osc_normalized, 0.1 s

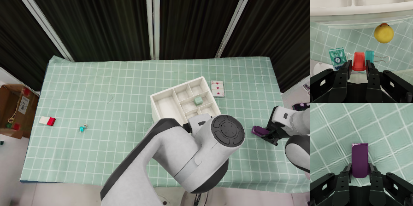R 429 -474 31, 7 12 -99, 89 -46 0, 29. L 308 -141 172, 0 0 -100, 32 -95 0, 27. Camera 202 -8 875, 39 3 -92, 5 -100 -2

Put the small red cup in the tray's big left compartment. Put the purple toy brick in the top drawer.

[-0.003, -0.014, 0.022, -0.003, 0.002, 0.000, 1.00, 0.002, 0.006, 0.037, -0.002, 0.011, 0.002, 0.99]
